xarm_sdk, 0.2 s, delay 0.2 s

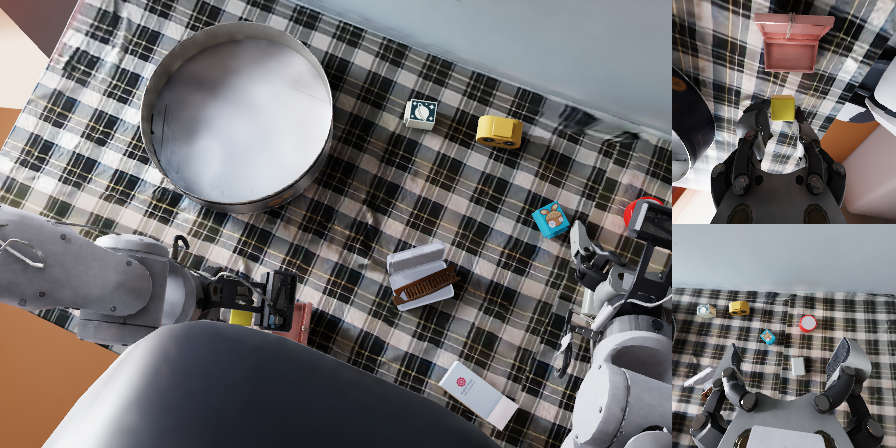R 456 -249 182, 81 9 -58, 12 -99 0, 121. L 191 148 58, 10 -26 -96, -95 -33 -1, 29. Camera 193 -1 999, 17 8 -98, 42 -91 0
right.set_servo_cartesian([456.1, -249.2, 181.8, -179.9, -54.6, 6.5])
right.set_gripper_position(850)
left.set_servo_cartesian([190.7, 148.2, 57.6, -179.4, -16.5, -71.1])
left.set_gripper_position(203)

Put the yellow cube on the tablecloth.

left.set_servo_cartesian([179.1, 184.5, 20.4, -179.6, -22.7, -70.2])
left.set_gripper_position(156)
